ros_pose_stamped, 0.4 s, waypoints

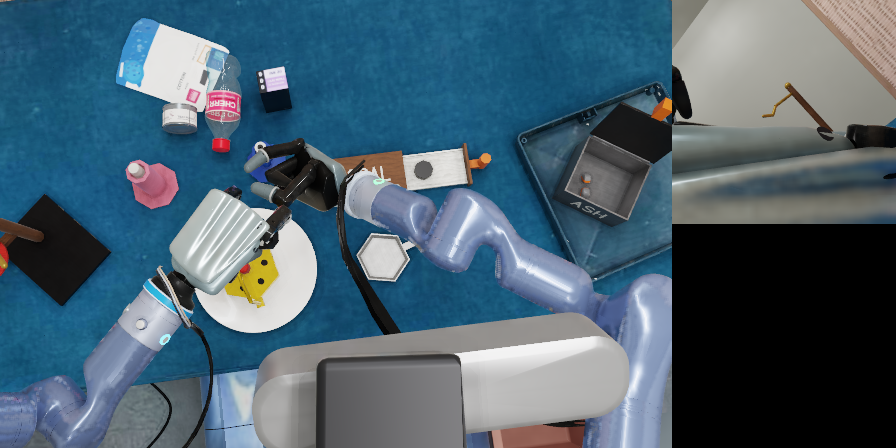R 455 99 239, -2 95 30, 71 22 -67, 39, tips -34 81 131, -33 140 133, -28 83 92, -42 84 79, -72 97 92. L 357 84 310, 7 -49 -87, 66 -63 41, 29, tips 17 81 124, 14 132 126, 15 85 84, 29 85 71, 58 99 87. Camera 239 3 1121, 16 -1 -99, -6 -100 0
right_pose: {position: {x: 0.4555, y: 0.0989, z: 0.2393}, orientation: {x: -0.542, y: -0.234, z: -0.307, w: 0.746}}
right_gripper: {position: 0.0385}
right_thumb: {thumb_x: -0.0343, thumb_y: 0.0805, thumb_z: 0.1315}
right_index: {index_x: -0.0327, index_y: 0.1396, index_z: 0.1327}
right_middle: {middle_x: -0.0278, middle_y: 0.0833, middle_z: 0.0919}
right_ring: {ring_x: -0.0420, ring_y: 0.0843, ring_z: 0.0786}
right_little: {little_x: -0.0716, little_y: 0.0974, little_z: 0.0924}
left_pose: {position: {x: 0.3570, y: 0.0843, z: 0.3097}, orientation: {x: 0.902, y: 0.347, z: -0.060, w: 0.249}}
left_gripper: {position: 0.0286}
left_thumb: {thumb_x: 0.0168, thumb_y: 0.0806, thumb_z: 0.1240}
left_index: {index_x: 0.0145, index_y: 0.1321, index_z: 0.1263}
left_middle: {middle_x: 0.0150, middle_y: 0.0849, middle_z: 0.0844}
left_ring: {ring_x: 0.0292, ring_y: 0.0852, ring_z: 0.0710}
left_little: {little_x: 0.0578, little_y: 0.0988, little_z: 0.0873}

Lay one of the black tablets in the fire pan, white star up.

right_pose: {position: {x: 0.4555, y: 0.0989, z: 0.2392}, orientation: {x: -0.543, y: -0.234, z: -0.307, w: 0.746}}
right_gripper: {position: 0.0454}
right_index: {index_x: -0.0327, index_y: 0.1395, index_z: 0.1327}
right_little: {little_x: -0.0716, little_y: 0.0975, little_z: 0.0925}
left_pose: {position: {x: 0.3153, y: -0.0038, z: 0.1793}, orientation: {x: 0.935, y: 0.336, z: -0.030, w: 0.109}}
left_gripper: {position: 0.0000}
left_thumb: {thumb_x: 0.0169, thumb_y: 0.0803, thumb_z: 0.1241}
left_index: {index_x: 0.0145, index_y: 0.1321, index_z: 0.1262}
left_little: {little_x: 0.0578, little_y: 0.0987, little_z: 0.0872}
